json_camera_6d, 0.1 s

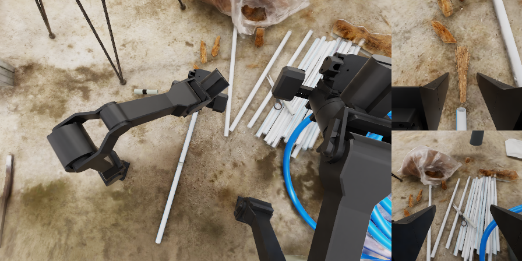R 267 -116 432, 23 -63 74, 96 28 -6, 86. L 19 -131 700, 14 -29 95, 96 28 -5, 43. Camera 707, -1 -17 -99
{"right": {"position": [0.267, -0.116, 0.432], "rotation": [0.171, -0.725, -0.668, 0.959, 0.279, -0.057], "gripper": 0.086}, "left": {"position": [0.019, -0.131, 0.700], "rotation": [0.246, -0.915, -0.319, 0.959, 0.277, -0.055], "gripper": 0.043}}

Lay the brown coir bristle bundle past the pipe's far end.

{"right": {"position": [0.267, -0.116, 0.432], "rotation": [0.171, -0.724, -0.668, 0.959, 0.279, -0.057], "gripper": 0.086}, "left": {"position": [0.014, -0.120, 0.663], "rotation": [0.241, -0.916, -0.321, 0.959, 0.275, -0.063], "gripper": 0.056}}
